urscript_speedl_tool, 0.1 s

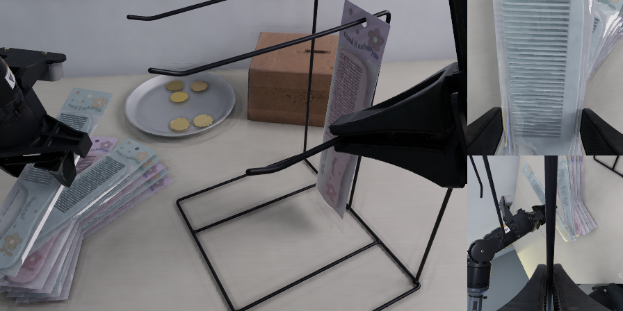R 71 167 191, -77 46 43, 27 86 -43, 4. L -243 340 338, -2 98 18, 97 5 -22, 60. Camera 450, -3 69 72, 100 4 0

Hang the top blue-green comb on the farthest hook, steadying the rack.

speedl(in_tool([0.000, 0.000, 0.000, 0.00, 0.00, 0.00]), a=5) # right
rq_move(255) # right
speedl(in_tool([0.015, 0.003, -0.082, 0.11, 0.66, 0.26]), a=5) # left
rq_move(115) # left
